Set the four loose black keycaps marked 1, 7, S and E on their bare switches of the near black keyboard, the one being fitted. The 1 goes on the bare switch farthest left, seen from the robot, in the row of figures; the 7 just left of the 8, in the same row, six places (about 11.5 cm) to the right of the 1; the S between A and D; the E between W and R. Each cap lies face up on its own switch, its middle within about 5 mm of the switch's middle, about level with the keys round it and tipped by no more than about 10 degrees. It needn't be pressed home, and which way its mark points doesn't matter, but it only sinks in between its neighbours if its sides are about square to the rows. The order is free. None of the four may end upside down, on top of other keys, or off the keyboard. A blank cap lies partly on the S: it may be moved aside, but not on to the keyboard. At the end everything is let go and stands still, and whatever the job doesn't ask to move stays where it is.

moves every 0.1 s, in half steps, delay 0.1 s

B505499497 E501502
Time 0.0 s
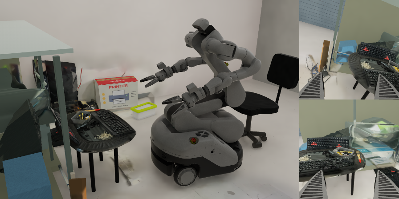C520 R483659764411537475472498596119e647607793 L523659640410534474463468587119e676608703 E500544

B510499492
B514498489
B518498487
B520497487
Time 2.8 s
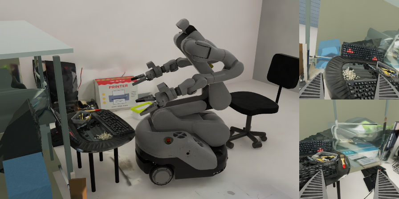C520 R461659778408537491490498599119e627607778 L478659650406534490479468593119e639608684 E500544

B521496486
B521496486
B522497486
B522497487
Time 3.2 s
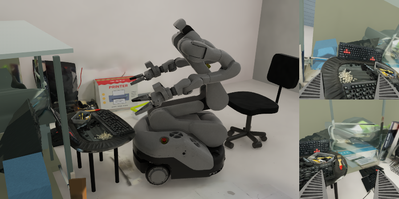C520 R457659781407537494493498600119e624607776 L471659652406534493482468593119e633608681 E500544

B522497487
B522497487
B522497486
B522497486
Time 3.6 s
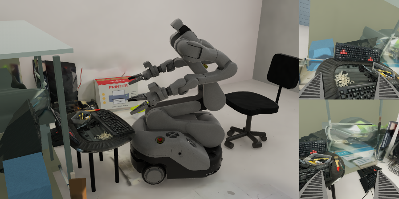C520 R454659783407537496495498600119e620607774 L464659654406534496484468594119e627608679 E500544

B521497486
B517497491
B512498495
B507498497
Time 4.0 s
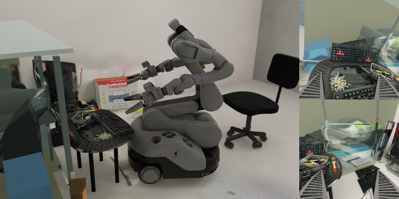C520 R451659786407537498498498600119e617607773 L458659656406534498486468594119e622608678 E500544

hold
hold
hold
hold
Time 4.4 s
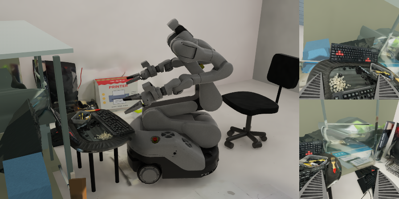C520 R451659786407537499498498600119e616607773 L458659657406534498487468594119e621609677 E500544

L472502497492512490460
L444502494485522481460
L424490499483528479460e383664379
L422488501483530479460e338662363
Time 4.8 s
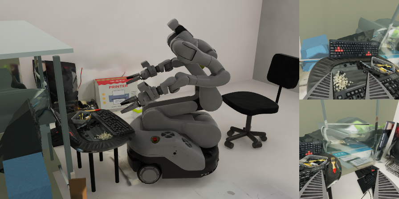C520 R451659786407537499498498600119e616607773 L453662656410543504492475596071e613621668 E500544

L426488501479532479460e314624342
L428488495477532479478e327532277
L435496485473532477494e332456257
L439504477469534473500e326396251
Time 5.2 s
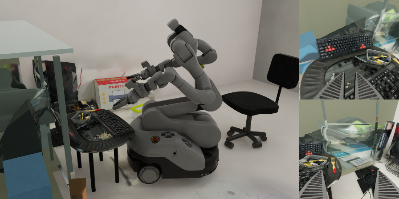C520 R451659786407537499498498600119e616607773 L440663660419555517509482598021e583637636 E500544

L439504467465538469500e310358264
L440502459461538466500e302322292
L444502460461538466500e312302338
L446500460465534471500e332296391
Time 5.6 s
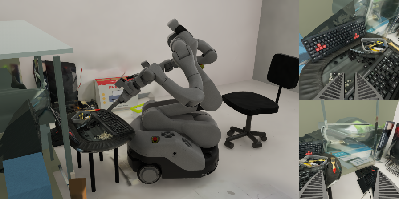C520 R451659786407537499498498600119e616607773 L433667662436572526529492595021e558617608 E500544

L453500464467530475500e358302438
L459494472473528479500e379326475
L463488478477526483500
L455478476477524487500
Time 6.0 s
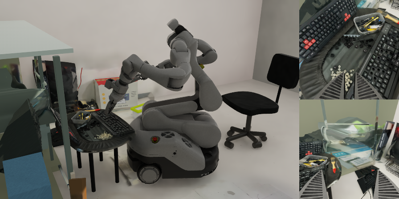C520 R451659786407537499498498600119e616607773 L431675661458587524549499587021e532589597 E500544

L461480486477528485500e387424515
L464482493477532483500e377400523
L466482495475536481500e372382535
L472486491471538477500e364364552
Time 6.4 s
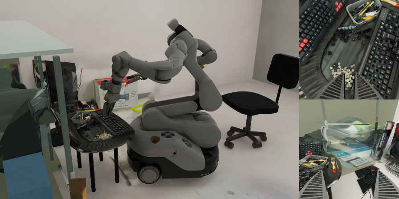C520 R451659786407537499498498600119e616607773 L431679662470593522559500580021e517580599 E500544

L480488489469540475500e365368565
L485486481467540477500e373374575
L483482473469534481500e397388572
L479474473473526487500e423410565
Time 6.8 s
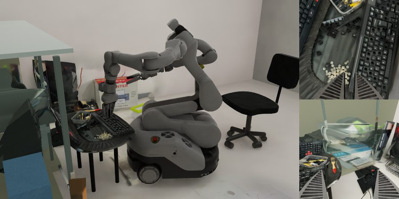C520 R451659786407537499498498600119e616607773 L434685664492599514575497566021e499567607 E500544

L473470487482518495500e452436548
L484486501492512498500
L494498506494510498500
L502504504494508496500
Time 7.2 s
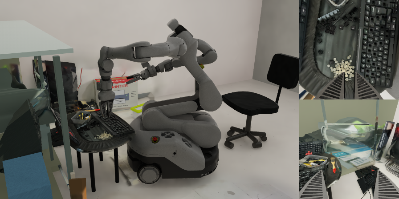C520 R451659786407537499498498600119e616607773 L432682663496600507581499559021e490557615 E500544

L506506500494508494500e477468535
L504504496494506494500e481462533
L484486505
L492492504
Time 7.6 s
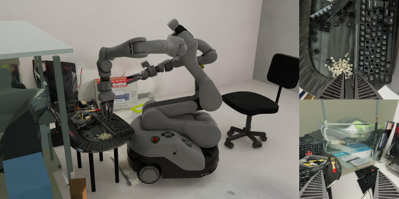C520 R451659786407537499498498600119e616607773 L433683663500600504583498555021e486553620 E500544

hold
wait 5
L488506504
L476512509500502500500
L449528522500508500500
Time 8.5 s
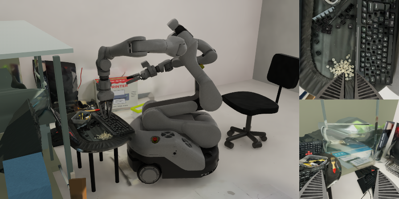C520 R451659786407537499498498600119e616607773 L430684664500600504584498555021e483553625 E500544

L427538531500510500500e445502576
L404548544500512500500e434516601
L382546553500514504500
L396552552500514502500
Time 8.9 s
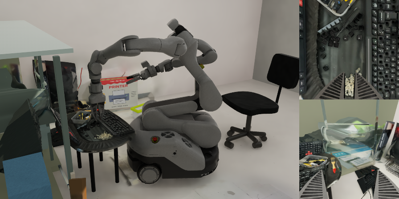C520 R451659786407537499498498600119e616607773 L411692671499600504587499549021e473557640 E500544

L410554546500514498500
L430544537500510498500
L447536532500508500500
L469526519498506500500
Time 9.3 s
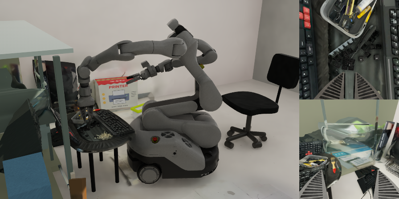C520 R451659786407537499498498600119e616607773 L396699678500600504590498543021e466566659 E500544

L483518513
L496512506
L500508500
L502506498
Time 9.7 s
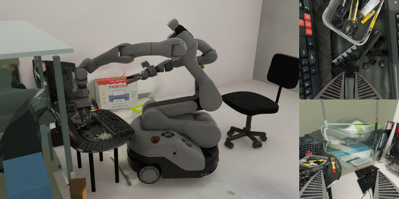C520 R451659786407537499498498600119e616607773 L394701680500600504591498542021e465570665 E500544

L502504498
L502504498
L502504498
L502504498
hold
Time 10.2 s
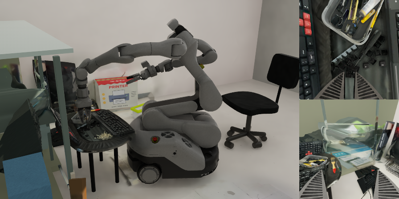C520 R451659786407537499498498600119e616607773 L394701680500600503591498542021e465571665 E500544

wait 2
L502508500500514500500
L502516500500528500500
L502512502502524500500
L500512504502510500500
